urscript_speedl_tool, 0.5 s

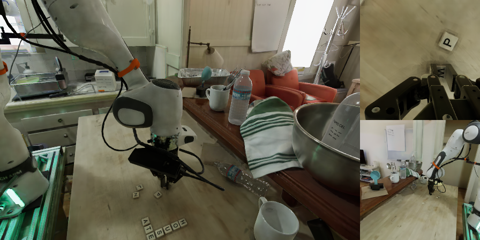R -35 463 425, 0 100 0, -92 0 39, 17. Camera 477, 1 46 89, 100 -3 0

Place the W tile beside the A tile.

speedl(in_tool([0.004, 0.004, -0.028, 0.00, 0.00, 0.21]), a=5)
rq_move(254)
